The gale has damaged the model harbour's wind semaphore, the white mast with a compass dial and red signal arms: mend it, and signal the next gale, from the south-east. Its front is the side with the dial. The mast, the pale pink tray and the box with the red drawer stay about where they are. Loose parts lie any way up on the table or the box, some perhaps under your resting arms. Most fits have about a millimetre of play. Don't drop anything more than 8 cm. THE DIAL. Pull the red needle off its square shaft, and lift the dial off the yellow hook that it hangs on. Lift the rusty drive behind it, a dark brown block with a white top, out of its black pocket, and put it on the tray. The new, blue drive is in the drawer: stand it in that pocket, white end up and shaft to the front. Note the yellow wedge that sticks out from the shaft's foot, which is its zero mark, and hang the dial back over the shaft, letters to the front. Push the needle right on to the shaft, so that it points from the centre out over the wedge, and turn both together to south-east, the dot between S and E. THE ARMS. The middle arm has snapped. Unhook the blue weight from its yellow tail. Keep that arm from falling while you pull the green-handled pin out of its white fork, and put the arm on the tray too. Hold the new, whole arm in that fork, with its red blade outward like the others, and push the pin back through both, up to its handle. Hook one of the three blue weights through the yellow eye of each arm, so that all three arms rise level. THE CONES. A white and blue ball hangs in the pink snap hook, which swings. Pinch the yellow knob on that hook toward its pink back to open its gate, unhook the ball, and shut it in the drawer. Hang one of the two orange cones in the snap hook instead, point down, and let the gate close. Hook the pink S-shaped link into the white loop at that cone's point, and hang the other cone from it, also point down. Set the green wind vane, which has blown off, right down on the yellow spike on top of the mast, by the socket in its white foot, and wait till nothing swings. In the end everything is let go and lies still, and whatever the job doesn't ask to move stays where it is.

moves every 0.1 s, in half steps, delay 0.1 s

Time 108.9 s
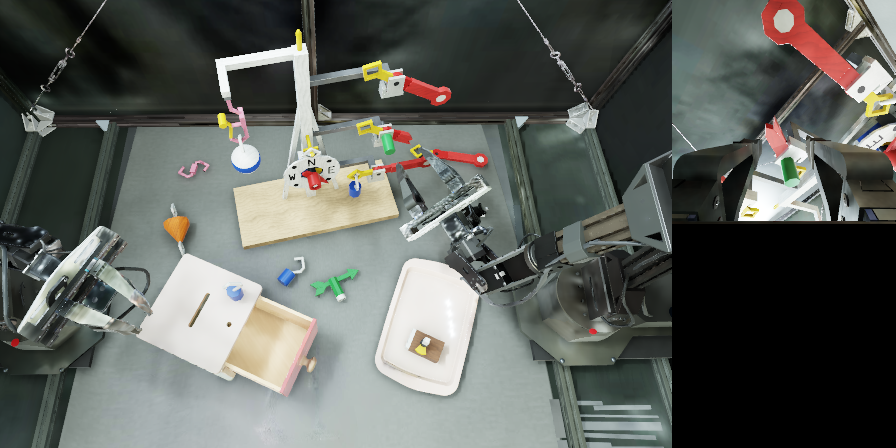C565 R532653353451483586567430524037 L446633280590501456456501410014

R505488506527508461500
R502496504512502484500
R502500501504500495500
hold
hold
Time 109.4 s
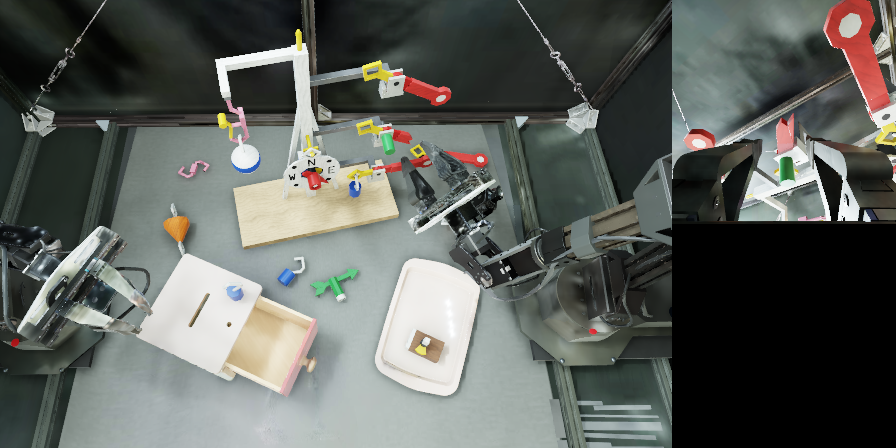C565 R533651354451481585555418514037 L446633280590501456456501410014

hold
hold
R484500521 L533502525511488506521
R469498541 L570506550520478513521
R472494544 L598510572531468519512
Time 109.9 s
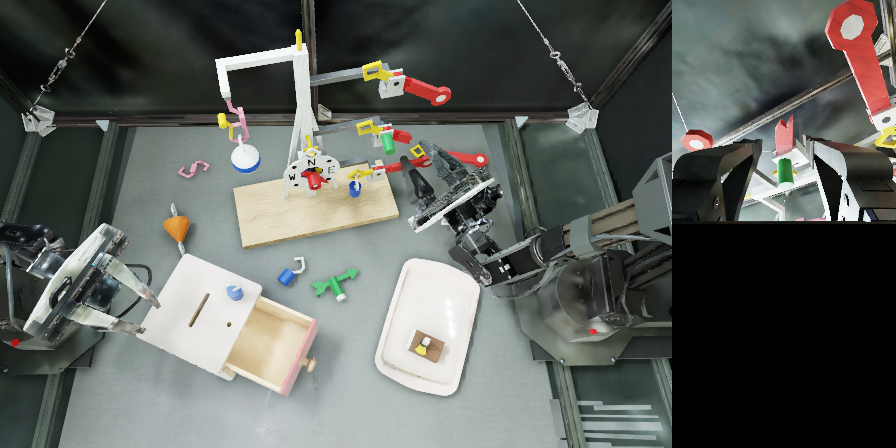C565 R531651357451482585554417513037 L451634284592507462462503408033

R480488533 L611512582536462522500
R488490516 L618514590540458523500
R491490506 L620514594545458524500
R492492501 L619514595550456523500
R493492500 L617512597553452523500
